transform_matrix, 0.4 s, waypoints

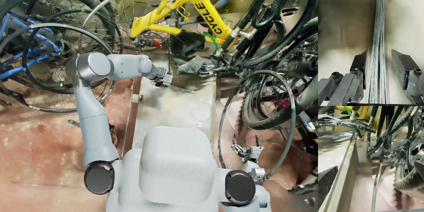R 252 -370 419, 95 0 -31, 0 -100 1, 101. L 538 19 306, 13 -44 -89, -96 16 -22, 31. Camera -25 38 1526, 33 2 -94, 8 -100 1
right matrix: 0.309 -0.001 0.951 0.252 0.007 -1.000 -0.003 -0.370 0.951 0.007 -0.309 0.419; gripper: 0.101
left matrix: -0.243 -0.961 0.132 0.538 -0.881 0.162 -0.444 0.019 0.405 -0.224 -0.886 0.306; gripper: 0.031

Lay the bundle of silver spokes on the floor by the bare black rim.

right matrix: 0.309 -0.001 0.951 0.252 0.006 -1.000 -0.003 -0.369 0.951 0.006 -0.309 0.419
left matrix: -0.248 -0.960 0.128 0.543 -0.879 0.168 -0.445 0.001 0.406 -0.223 -0.886 0.272; gripper: 0.032
